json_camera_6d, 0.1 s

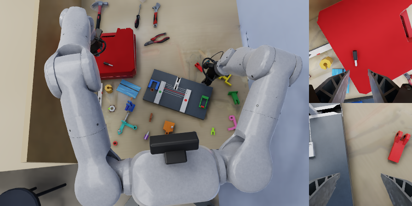R 275 -137 1095, -27 16 95, 48 -83 28, 61. L -256 -241 950, 4 17 98, 36 -92 15, 28. Camera 1057, 0 -30 -95
{"right": {"position": [0.275, -0.137, 1.095], "rotation": [-0.836, -0.527, -0.149, 0.476, -0.834, 0.280], "gripper": 0.061}, "left": {"position": [-0.256, -0.241, 0.950], "rotation": [-0.931, -0.350, 0.104, 0.362, -0.921, 0.146], "gripper": 0.028}}

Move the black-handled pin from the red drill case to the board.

{"right": {"position": [0.306, -0.144, 1.099], "rotation": [-0.834, -0.546, -0.081, 0.508, -0.817, 0.271], "gripper": 0.062}, "left": {"position": [-0.256, -0.241, 0.950], "rotation": [-0.931, -0.349, 0.104, 0.362, -0.921, 0.146], "gripper": 0.028}}
